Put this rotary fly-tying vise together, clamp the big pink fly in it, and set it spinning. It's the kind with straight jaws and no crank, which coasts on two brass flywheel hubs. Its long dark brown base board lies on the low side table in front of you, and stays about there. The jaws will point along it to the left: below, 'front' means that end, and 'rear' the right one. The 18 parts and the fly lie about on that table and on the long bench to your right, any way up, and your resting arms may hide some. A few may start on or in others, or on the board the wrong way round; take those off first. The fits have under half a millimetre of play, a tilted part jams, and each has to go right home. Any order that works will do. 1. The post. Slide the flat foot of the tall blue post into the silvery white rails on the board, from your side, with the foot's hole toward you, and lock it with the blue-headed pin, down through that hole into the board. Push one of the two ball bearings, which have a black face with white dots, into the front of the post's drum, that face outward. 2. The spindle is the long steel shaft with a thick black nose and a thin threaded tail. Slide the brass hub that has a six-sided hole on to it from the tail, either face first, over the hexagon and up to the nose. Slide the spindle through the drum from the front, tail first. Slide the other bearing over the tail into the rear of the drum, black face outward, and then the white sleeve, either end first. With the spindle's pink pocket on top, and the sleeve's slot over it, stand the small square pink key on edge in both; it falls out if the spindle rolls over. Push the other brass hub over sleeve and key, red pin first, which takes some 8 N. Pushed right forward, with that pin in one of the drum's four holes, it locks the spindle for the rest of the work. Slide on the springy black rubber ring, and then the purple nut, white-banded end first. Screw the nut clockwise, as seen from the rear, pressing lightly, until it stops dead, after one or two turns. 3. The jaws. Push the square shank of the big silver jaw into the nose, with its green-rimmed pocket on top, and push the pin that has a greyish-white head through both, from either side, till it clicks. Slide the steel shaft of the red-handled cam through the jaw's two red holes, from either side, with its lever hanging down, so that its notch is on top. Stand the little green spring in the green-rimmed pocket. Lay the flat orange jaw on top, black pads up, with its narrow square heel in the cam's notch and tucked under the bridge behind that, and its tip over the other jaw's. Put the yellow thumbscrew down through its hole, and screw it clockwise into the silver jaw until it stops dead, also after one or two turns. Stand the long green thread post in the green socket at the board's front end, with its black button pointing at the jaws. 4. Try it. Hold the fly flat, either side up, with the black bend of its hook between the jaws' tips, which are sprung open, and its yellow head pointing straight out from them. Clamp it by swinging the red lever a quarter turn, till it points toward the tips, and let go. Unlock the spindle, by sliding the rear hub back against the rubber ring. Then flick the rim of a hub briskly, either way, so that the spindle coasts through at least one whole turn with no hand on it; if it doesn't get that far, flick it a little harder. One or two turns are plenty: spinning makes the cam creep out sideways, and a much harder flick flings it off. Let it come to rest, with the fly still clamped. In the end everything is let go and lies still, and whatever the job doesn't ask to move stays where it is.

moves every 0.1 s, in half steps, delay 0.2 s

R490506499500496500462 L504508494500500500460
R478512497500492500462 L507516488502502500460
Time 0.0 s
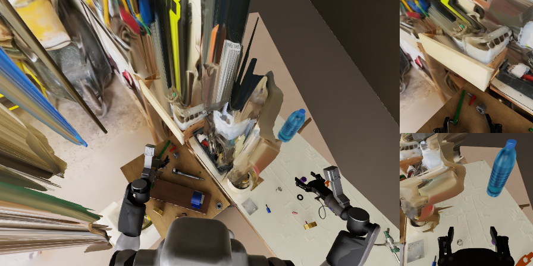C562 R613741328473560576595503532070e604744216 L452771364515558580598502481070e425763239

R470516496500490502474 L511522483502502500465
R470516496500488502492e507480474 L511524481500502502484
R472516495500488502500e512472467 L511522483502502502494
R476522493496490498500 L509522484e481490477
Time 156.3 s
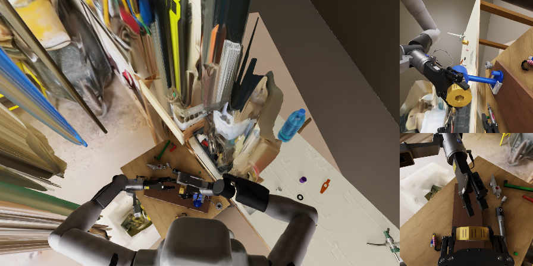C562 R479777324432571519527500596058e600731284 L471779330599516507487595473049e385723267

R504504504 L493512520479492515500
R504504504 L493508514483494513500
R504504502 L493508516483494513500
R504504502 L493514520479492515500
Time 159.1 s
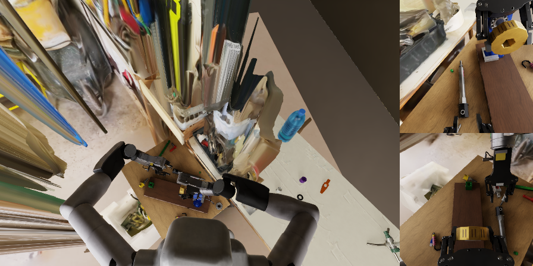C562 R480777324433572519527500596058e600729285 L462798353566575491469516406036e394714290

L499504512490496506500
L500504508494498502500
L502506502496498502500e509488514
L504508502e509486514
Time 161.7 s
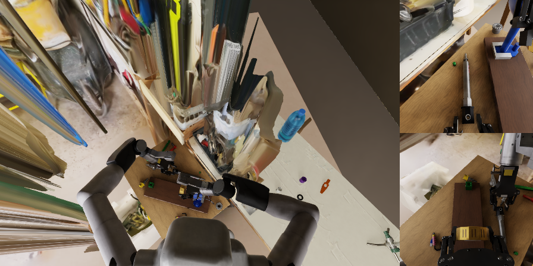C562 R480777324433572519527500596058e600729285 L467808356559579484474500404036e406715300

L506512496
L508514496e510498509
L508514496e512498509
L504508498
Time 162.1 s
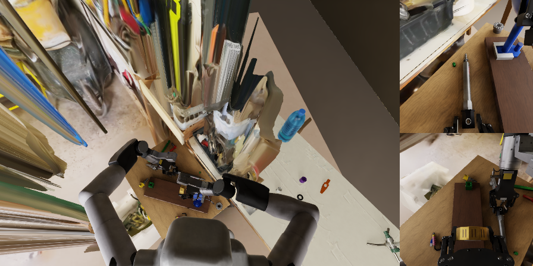C562 R480777324433572519527500596058e600729285 L469810356560579484474500403036e407716301

hold
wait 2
L500498500500500500493
L500496500498500500493
L500496498498500500493
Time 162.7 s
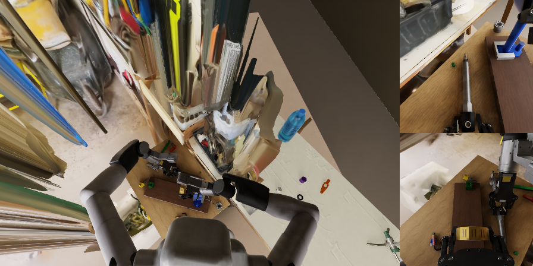C562 R480777324433572519527500596058e600729285 L470811355559579484474500404034e408715302

L500498500
L500498500500500500472
L500498500500500500474
L500498500500500500477
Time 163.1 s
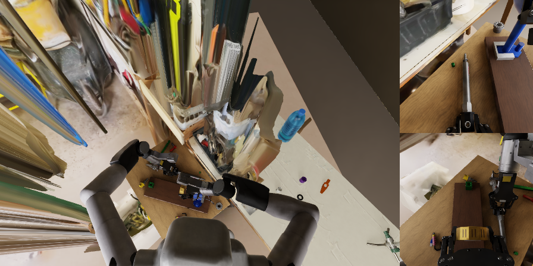C562 R480777324433572519527500596058e600729285 L470811355559579483474499404025e408715302

L500498500500500500477
L500498500500500500477
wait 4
L498470502502500500490
L496440504504498500490
L481432513518494501490
L467440520532492502490
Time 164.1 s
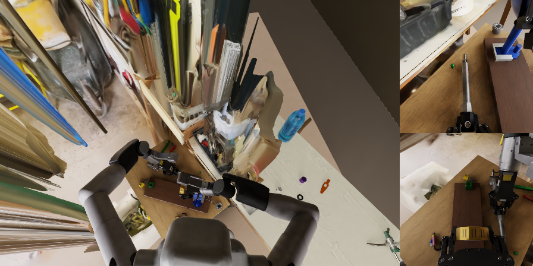C562 R480777324433572519527500596058e600729285 L469808355559579483474499403024e405713301

L459452516536490502490
L461458514536490502490
L463462512534490502490
L463462512534490502490
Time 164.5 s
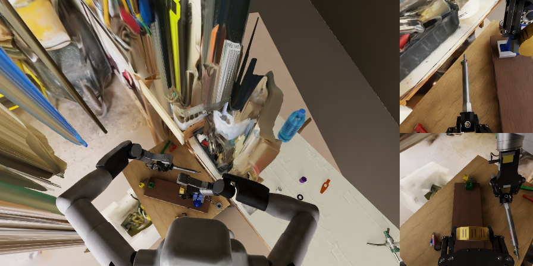C562 R480777324433572519527500596058e600729285 L463797359557582505480520404024e393704292

L462466510536492502490
L462468506536492502490
L464468502534494500490
L466470500534496498490
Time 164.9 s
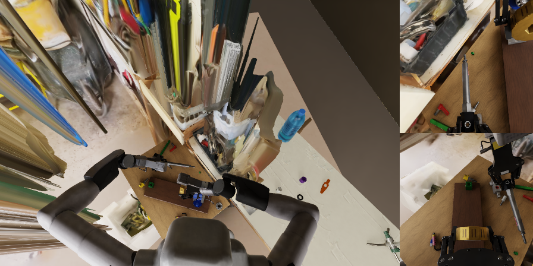C562 R480777324433572519527500596058e600729285 L455790362554579530485544412024e384701279

L468474496536498498490
L467478490536500498490
L469480484536502496490
L471482481534504496490
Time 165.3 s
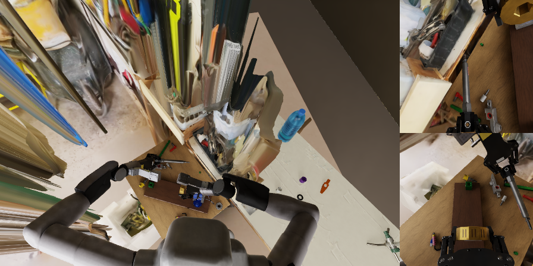C562 R480777324433572519527500596058e600729285 L447784363553567551487567427024e379699268

L473488475532506494490
L473488475534508492490
L470492469532508492490
L468496468530510492490
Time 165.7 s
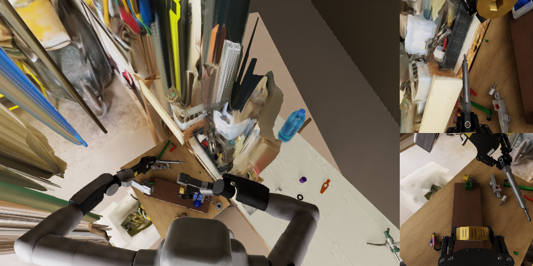C562 R480777324433572519527500596058e600729285 L443778360558549565487585448024e376698260

L474498461530514490490
L474500457527514489490
L480504453525516487490
L483506451525520487490
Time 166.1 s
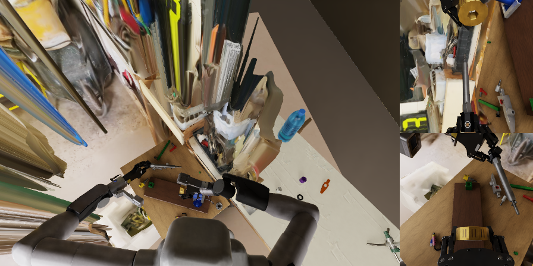C562 R480777324433572519527500596058e600729285 L438775353567528569489595472024e376699258

L486508453521520489490
L488510461518516491490
L490506470514512491490
L497508484508506496490e504520502
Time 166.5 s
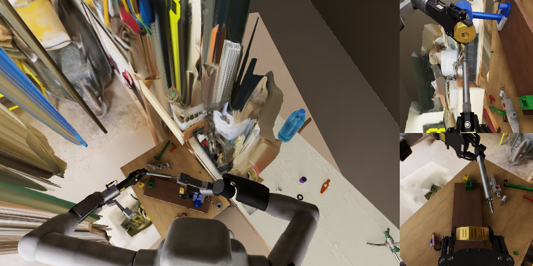C562 R480777324433572519527500596058e600729285 L434774344578509562496600491024e377703261

L505506490504504498490e502514494
L511502489
L511500487504502498490
L513498489504504498490
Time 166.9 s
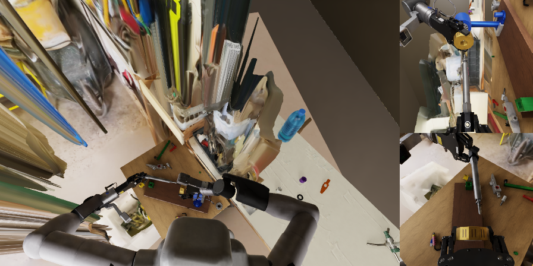C562 R480777324433572519527500596058e600729285 L434775340581503559498600497024e378706263

L514498491504504496490
L516498491
L512502491
L508502494
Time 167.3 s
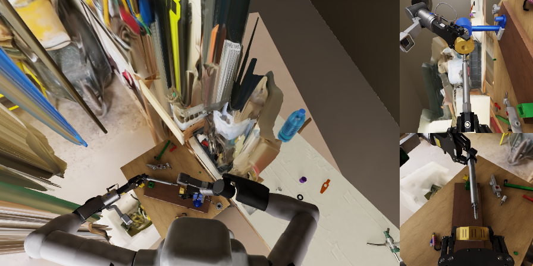C562 R480777324433572519527500596058e600729285 L437775338582500557500600500024e378707263

L504502496
hold
hold
hold
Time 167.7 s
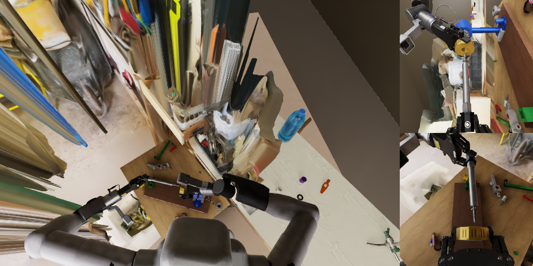C562 R480777324433572519527500596058e600729285 L438775338582500557500600500024e378707263

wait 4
L510498496500504500490
L520498493500508500490
L516498497500506498490
L516498499
L518498497
L518500497
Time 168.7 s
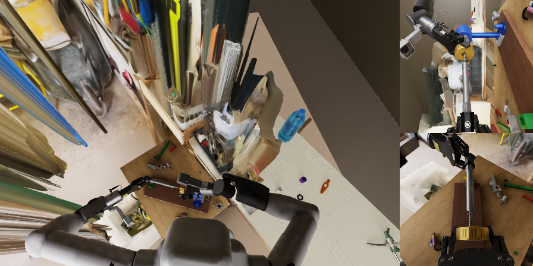C562 R480777324433572519527500596058e600729285 L440775336584500554500600499024e378707263

L510500499
L510500499
L514500497
L516498497
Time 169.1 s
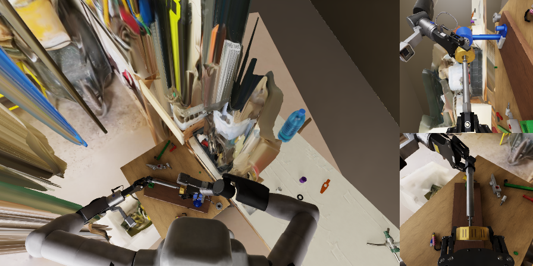C562 R480777324433572519527500596058e600729285 L443775336584500554500600500024e378707263

L514500497
L506500500
Le497502490
Le497502490
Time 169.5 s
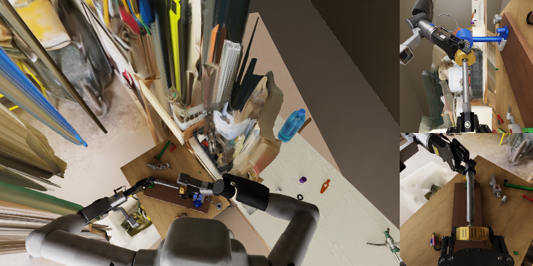C562 R480777324433572519527500596058e600729285 L446775335584500554501600500024e378707263

hold
hold
hold
hold
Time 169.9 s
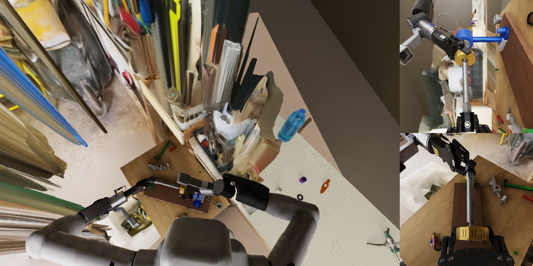C562 R480777324433572519527500596058e600729285 L446775335584499554501600500024e378708262

L506500498
L514500497498500502490
L518498497
L516496497
L514498497
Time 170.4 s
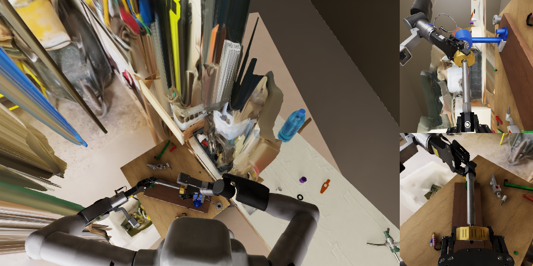C562 R480777324433572519527500596058e600729285 L447776335584501554500600499024e378708262

L514498497
L510498497
L506498500
hold
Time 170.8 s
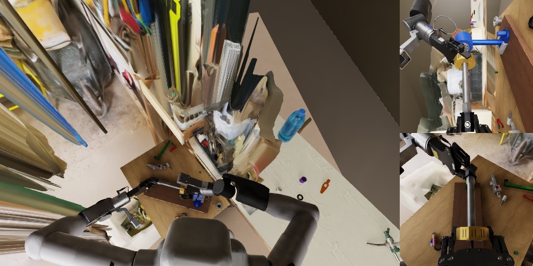C562 R480777324433572519527500596058e600729285 L450775334584501554500600499024e378708262

hold
L518500495
L532498492
L534498490
L520500493
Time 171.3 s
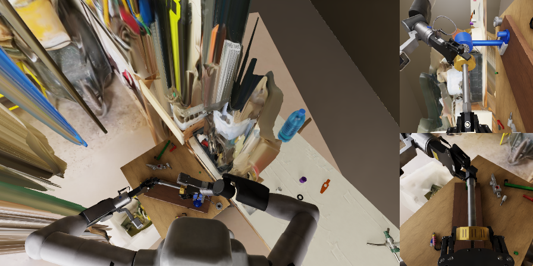C562 R480777324433572519527500596058e600729285 L452775334584501554499600499024e378708262

L518500495
L518500495
L520500495
L520500495
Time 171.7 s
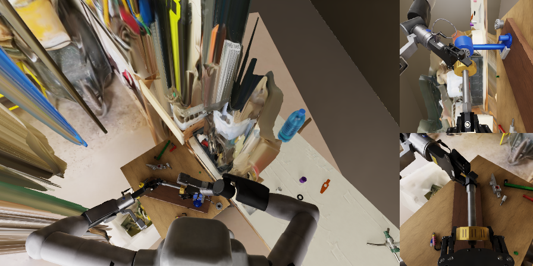C562 R480777324433572519527500596058e600729285 L456775333584501554499600499024e378708262

L520500495
L518500493
L514502495
L510502497
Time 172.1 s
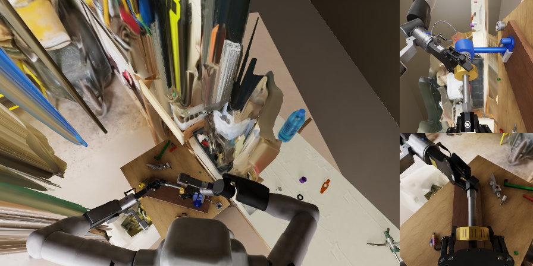C562 R480777324433572519527500596058e600729285 L459775332584501554500600499024e378708262

L506500498
L504500498
hold
hold
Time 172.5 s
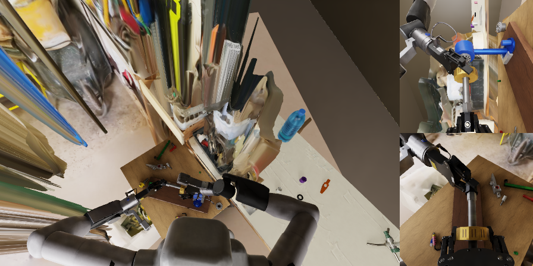C562 R480777324433572519527500596058e600729285 L460775331584501554500600499024e378709263

hold
L510500496
L516500495
L518500493
L518500493
L514500495
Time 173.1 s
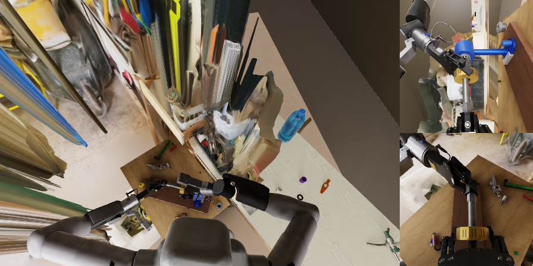C562 R480777324433572519527500596058e600729285 L461775331584501555500600499024e378709263

L512500495
L514500495
L514500495
L508500498
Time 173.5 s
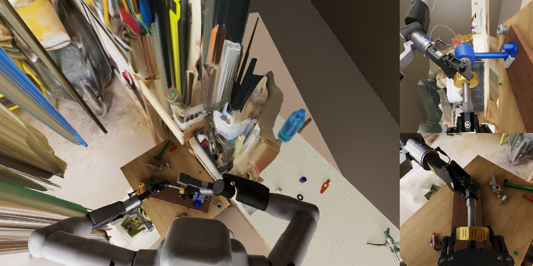C562 R480777324433572519527500596058e600729285 L464775330584501554500600499024e378709263

L504500498
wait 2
L512500495
L522500493
L526500493
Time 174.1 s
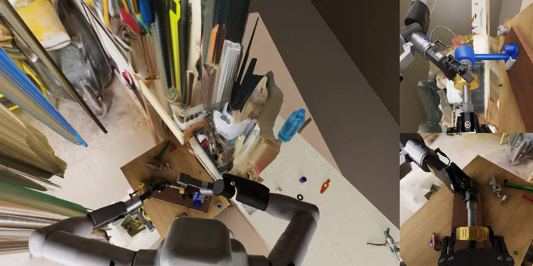C562 R480777324433572519527500596058e600729285 L465775330584501554500600499024e379709263

L522500493
L518500495
L516500495
L516500495
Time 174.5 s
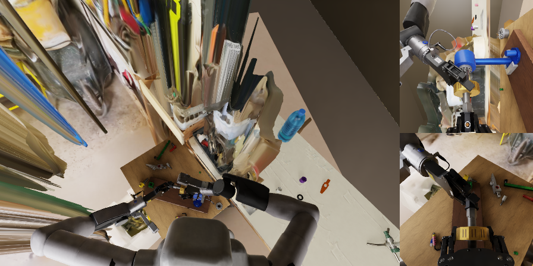C562 R480777324433572519527500596058e600729285 L469775329584501554500600499024e379710264

L516500495
L512500495
L506500498
hold
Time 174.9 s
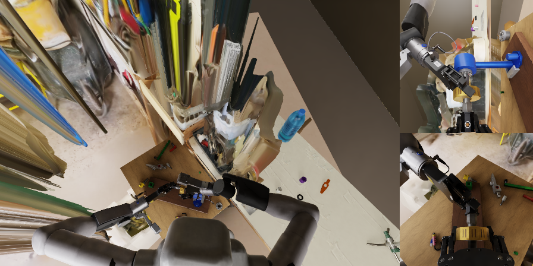C562 R480777324433572519527500596058e600729285 L472775328584501554500600499024e379711264

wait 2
L508500498
L514500495
L516500495
L516500495
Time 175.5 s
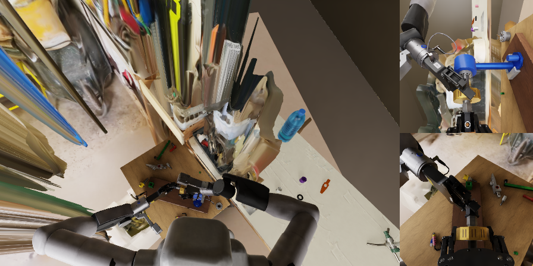C562 R480777324433572519527500596058e600729285 L473775328584501554500600499024e379711265

L516500495
L518500493
L518500493
L516500493
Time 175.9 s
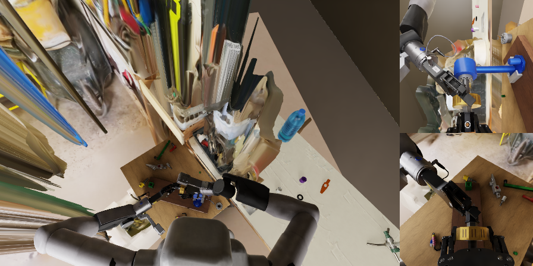C562 R480777324433571519527500596058e600729285 L476775327584501554500600499024e380712265

L510500496
L506500498
hold
hold
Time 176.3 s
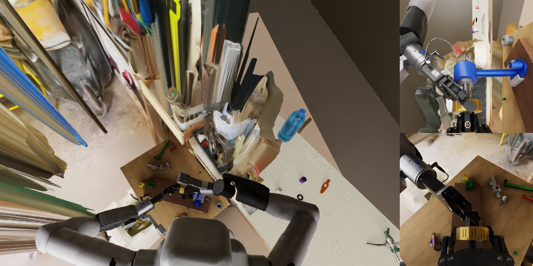C562 R480777324433571519527500596058e600729285 L478775327584501554500600499024e380713266

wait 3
R500500498500500500514
R500500498500500500514
R500500500500500500512
hold
